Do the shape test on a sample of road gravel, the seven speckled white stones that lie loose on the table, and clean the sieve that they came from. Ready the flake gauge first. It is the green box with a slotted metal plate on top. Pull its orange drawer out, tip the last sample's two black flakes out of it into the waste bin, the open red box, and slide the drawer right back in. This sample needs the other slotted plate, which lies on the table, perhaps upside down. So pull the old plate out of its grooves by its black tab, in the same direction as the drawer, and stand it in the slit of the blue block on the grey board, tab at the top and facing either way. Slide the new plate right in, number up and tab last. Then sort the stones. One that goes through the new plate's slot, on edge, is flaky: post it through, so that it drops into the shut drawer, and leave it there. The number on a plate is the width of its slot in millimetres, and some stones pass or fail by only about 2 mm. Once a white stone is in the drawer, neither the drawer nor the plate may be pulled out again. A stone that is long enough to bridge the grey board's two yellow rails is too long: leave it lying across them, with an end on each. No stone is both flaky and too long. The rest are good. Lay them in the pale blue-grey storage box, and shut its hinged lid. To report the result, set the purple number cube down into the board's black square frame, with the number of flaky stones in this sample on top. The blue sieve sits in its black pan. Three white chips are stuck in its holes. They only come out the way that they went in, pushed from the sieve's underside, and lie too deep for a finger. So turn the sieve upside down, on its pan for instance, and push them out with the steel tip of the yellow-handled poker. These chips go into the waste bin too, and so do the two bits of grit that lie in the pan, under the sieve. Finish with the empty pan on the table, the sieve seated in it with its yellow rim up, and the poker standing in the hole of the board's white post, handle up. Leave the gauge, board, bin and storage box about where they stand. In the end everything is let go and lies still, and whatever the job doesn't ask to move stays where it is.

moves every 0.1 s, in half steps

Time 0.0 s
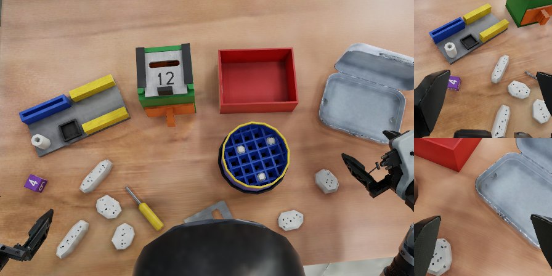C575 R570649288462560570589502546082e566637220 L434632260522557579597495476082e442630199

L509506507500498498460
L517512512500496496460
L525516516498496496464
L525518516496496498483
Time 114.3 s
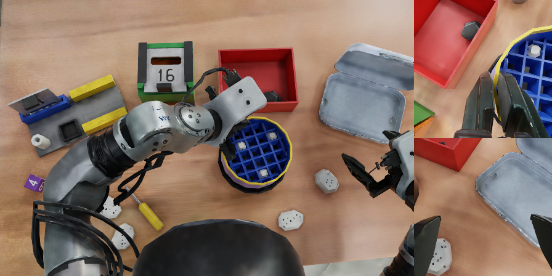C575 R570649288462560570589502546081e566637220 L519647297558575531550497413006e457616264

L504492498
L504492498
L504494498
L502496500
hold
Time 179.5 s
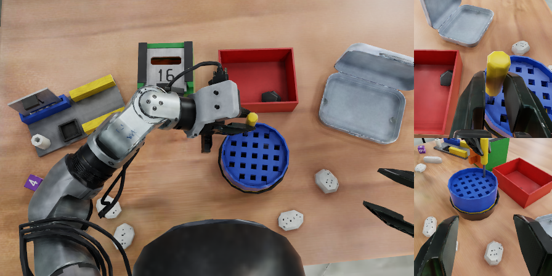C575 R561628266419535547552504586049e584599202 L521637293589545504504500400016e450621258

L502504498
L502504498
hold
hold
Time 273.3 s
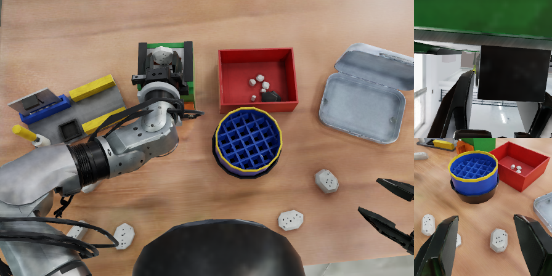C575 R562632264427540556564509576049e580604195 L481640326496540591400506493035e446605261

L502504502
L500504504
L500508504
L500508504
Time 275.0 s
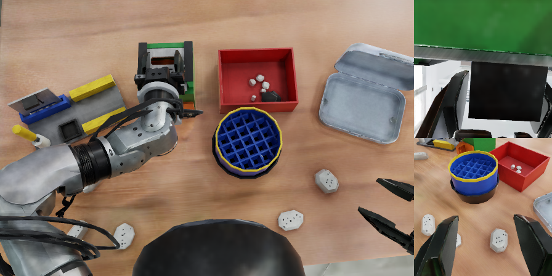C575 R562632264427540556564509576049e580604195 L480641327496539592400506493045e446606261

L503476470492502501512
L505482466484502502512
L505486466480502504507
L505492466480502504500
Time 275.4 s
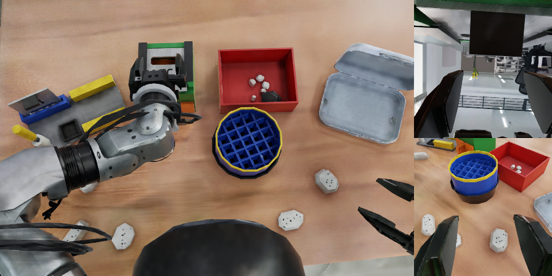C575 R562632264427540556564509576049e580604195 L480636322496545589400504493057e443601260

L503498464476502504500
L502498462471500505500
L500500460467500507500
L500504460465502505500
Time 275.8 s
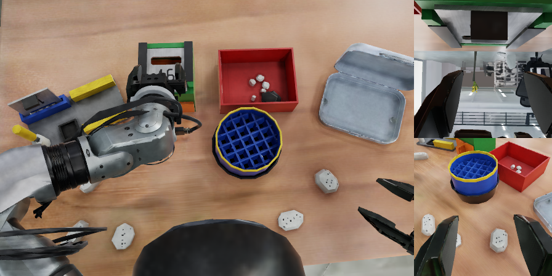C575 R562632264427540556564509576049e580604195 L480635317494557582400499493057e442596259

L496506457465502505500
L498506458467502505500
L501508468476504504500
L499508468476504504500
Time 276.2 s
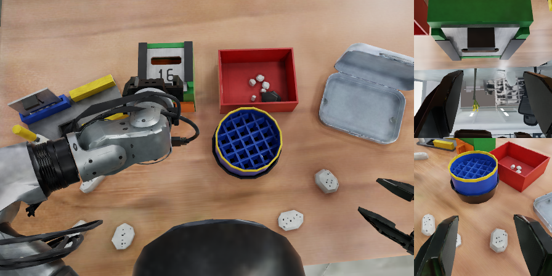C575 R562632264427540556564509576049e580604195 L479635312493569572400496494057e441592258

L495508465476502504500
L496506459472502503500
L499508468476502502500
L497508468476504502500
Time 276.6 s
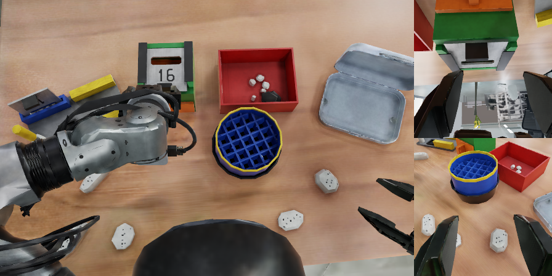C575 R562632264427540556564509576049e580604195 L478635306492577563400493496057e441589257

L495510465476504502500
L494510461472504501500
L495510465476504502500
L495510465476504500500
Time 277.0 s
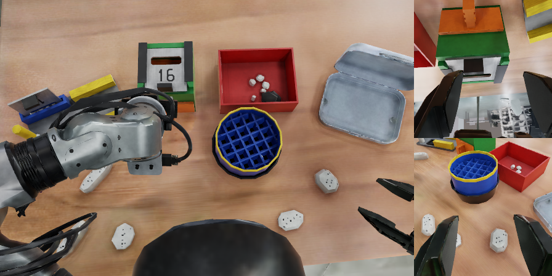C575 R562632264427540556564509576049e580604195 L477636301492585553400492499057e440588255

L493510463474504500500
L492512461472504499500
L493510465474504500500
L493512463476504500500
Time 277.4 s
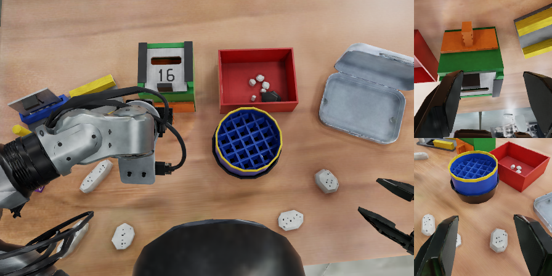C575 R562632264427540556564509576049e580604195 L475637296493591541400492501057e439587254

L492514461474504500500
L490516459474504502500
L492514461474504500500
L492514461474506500500
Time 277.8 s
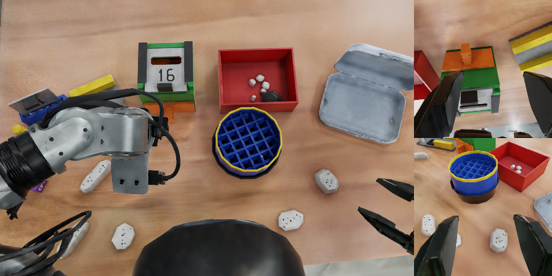C575 R562632264427540556564509576049e580604195 L474639291493595530400492504057e439587253

L490516461474506500500
L492516461474506500500
L492516461474506500500
L495512469480504498500
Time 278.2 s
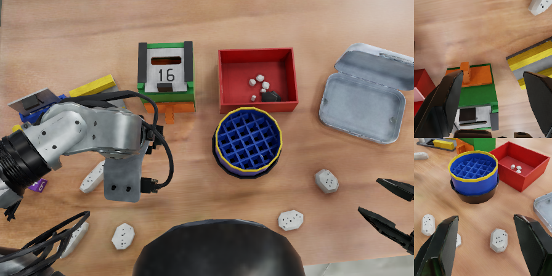C575 R562632264427540556564509576049e580604195 L472641286494598518401492508057e438587253

L493514467480504498500
L493516465478504498500
L492518461474506500500
L492518459474506500500
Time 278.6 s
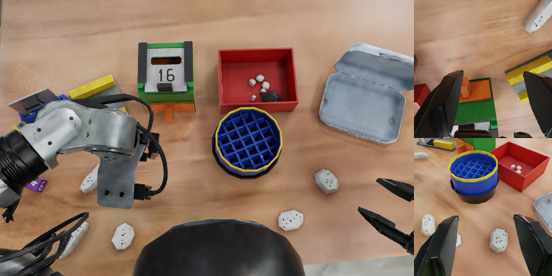C575 R562632264427540556564509576049e580604195 L470643281494599509401493511057e438587253

L493516465480504498500
L495516465480504498500
L493516463478506498500
L494518459476508498500
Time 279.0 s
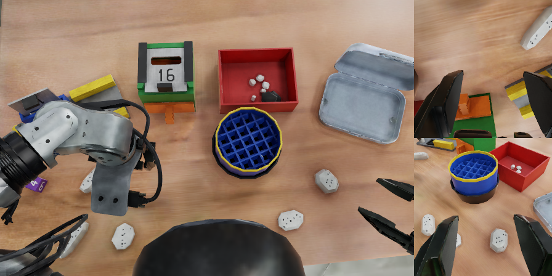C575 R562632264427540556564509576049e580604195 L469645277495600499401495514057e437588252

L494518457476508500500e504498502
L496516461478506500500e504496502
L496516461478504500500
L496518459476504500500
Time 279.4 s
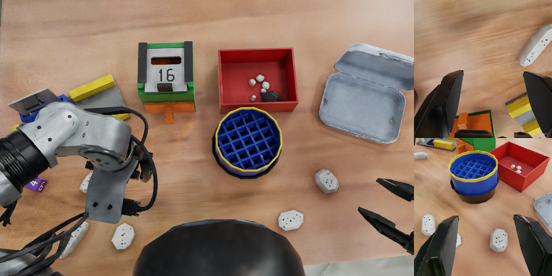C575 R562632264427540556564509576049e580604195 L467648272493599490402495517057e438588253

L496518459476506500500
L496518459478508500500
L496518459478506498500
L499512468484504498500
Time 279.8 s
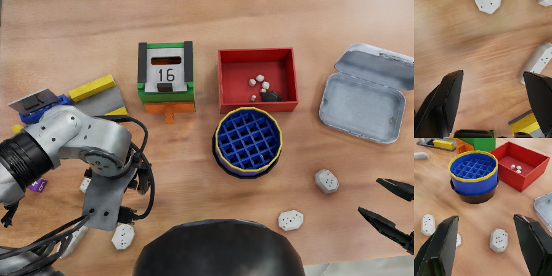C575 R562632264427540556564509576049e580604195 L466651267492598480402496520057e438589253

L499514468484506498500
L499516466482506500500
L498520460480508500500
L498518462480506502500
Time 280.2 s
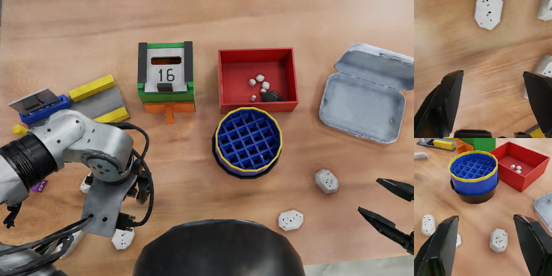C575 R562632264427540556564509576049e580604195 L465653263490596473403497523057e438591254

L497518464482506502500
L497516466482506502500
L499512472486504501500
L498512474488504501500
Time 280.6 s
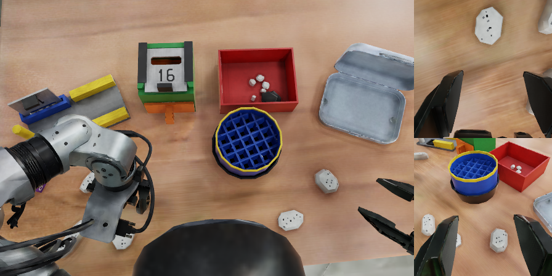C575 R562632264427540556564509576049e580604195 L465656259488594467403497526057e438592255

L498512474488504501500
L499512472488506501500
L498510474488506501500
L498510476488504501500
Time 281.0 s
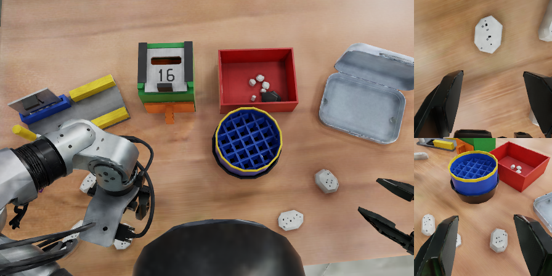C575 R562632264427540556564509576049e580604195 L464657257487592464404497528057e439594255

L498510476488504501500
L498508478490504499500
L500508480490504499500
L500506480492502499500
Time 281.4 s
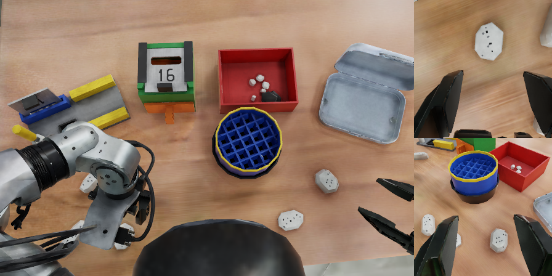C575 R562632264427540556564509576049e580604195 L464659255486591461405498530057e439595255

L500506480492502501500
L498506482492502501500
L498506482490502501500
L500506482490502501500
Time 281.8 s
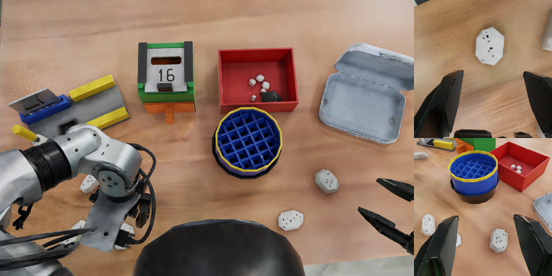C575 R562632264427540556564509576049e580604195 L464660253485590460405497530057e439595256

L500504482492502501500
L500504480492502499500
L498506482492502499500
L498506480490502499500
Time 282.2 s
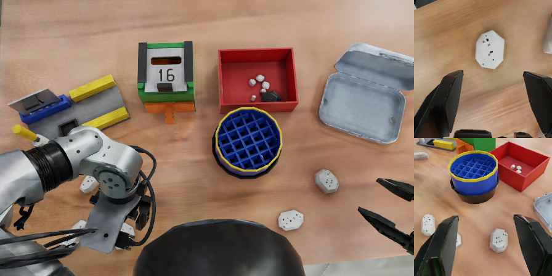C575 R562632264427540556564509576049e580604195 L464660252484590458405497531057e439596256

L500506482490502501500
L500504480490502501500
L500504482492502501500
L500502484494500499500
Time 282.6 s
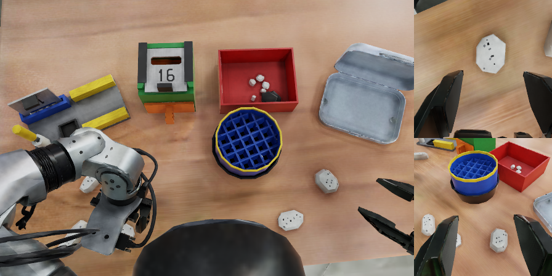C575 R562632264427540556564509576049e580604195 L463661251483589457405497532057e439597256

L501500488494500499500
L501500488494500499500
L501500488494500499500
L501500488494500499500
L501500490
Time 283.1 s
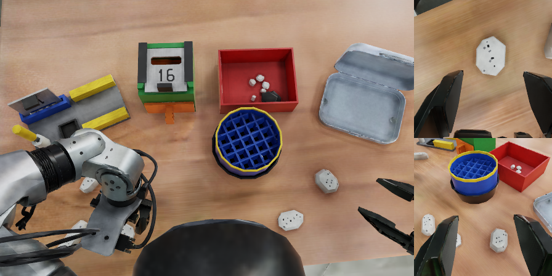C575 R562632264427540556564509576049e580604195 L463661251483588456405498532057e439597256

L501498492
L501498494
hold
hold
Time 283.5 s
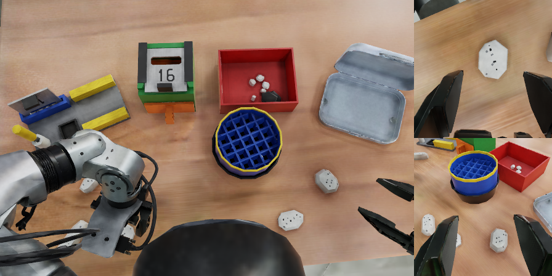C575 R562632264427540556564509576049e580604195 L464661250483588455405499532057e439597256

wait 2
L500504500
L498506500
L498508500
L498508502
L498508502
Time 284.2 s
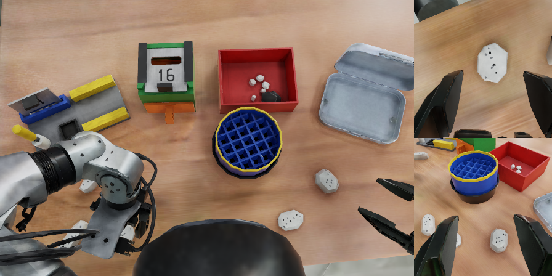C575 R562632264427540556564509576049e580604195 L463662249483587454405499532057e439598256

L500508502
L500510502
L500510502
L500510502
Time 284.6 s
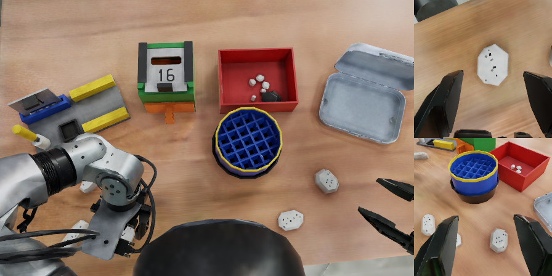C575 R562632264427540556564509576049e580604195 L463663248483587454405499532057e439598256

L500510504
L500508504
L500508504
L500508504
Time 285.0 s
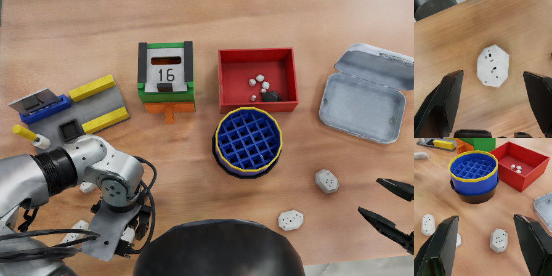C575 R562632264427540556564509576049e580604195 L463665248483587454405499532057e439599256

L500508504
L500508504
L500510502
L500510502
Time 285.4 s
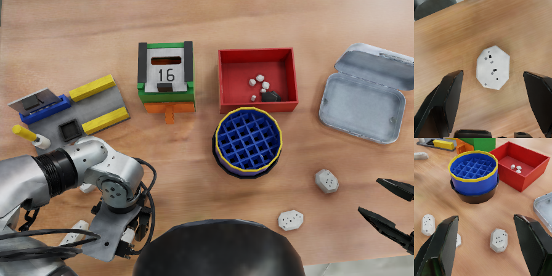C575 R562632264427540556564509576049e580604195 L462666247483587454405499532057e439600256

L500508504
L500508504
L500508504
L500510504
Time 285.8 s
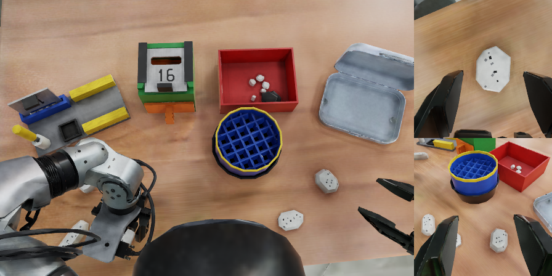C575 R562632264427540556564509576049e580604195 L462667247483587454405499532057e439601256

L500510504
L500510504
L500510504
L500510504
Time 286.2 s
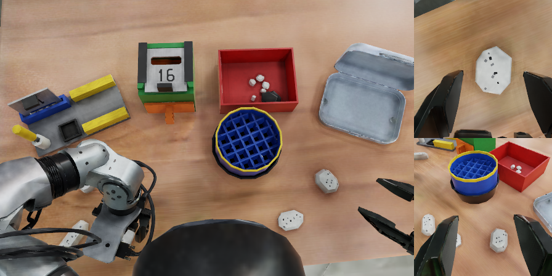C575 R562632264427540556564509576049e580604195 L462668247483587454405499532057e439602256

L500510504
L500510504
L500512504
L500510504
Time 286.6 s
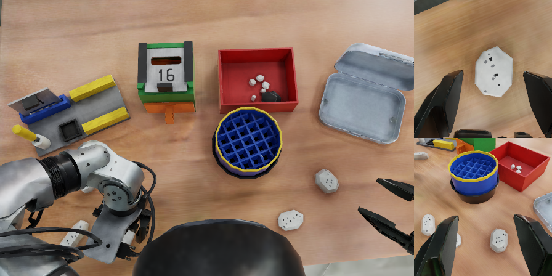C575 R562632264427540556564509576049e580604195 L462670247483587454405499532057e439602256

L499510506
L499508506
L501510506
L502510504
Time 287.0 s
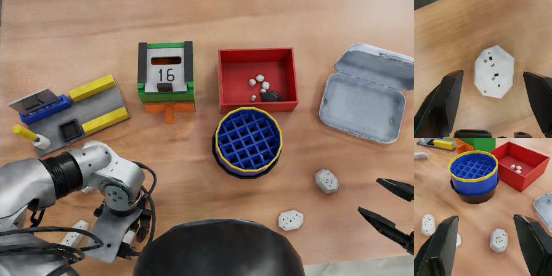C575 R562632264427540556564509576049e580604195 L462671247483587454405499532057e439603256

L500510504
L500510504
L500500500500500500500
L500500500
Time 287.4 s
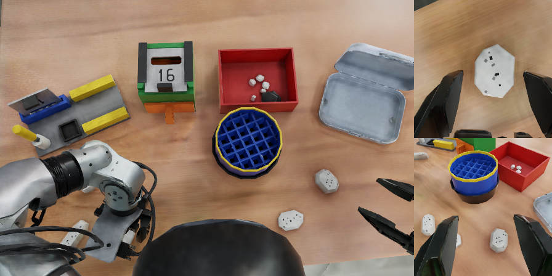C575 R562632264427540556564509576049e580604195 L462671247483587454406500533057e440603256

L500498500
hold
L500500502502498500460
L500500502502500500460
L500500504502500500460
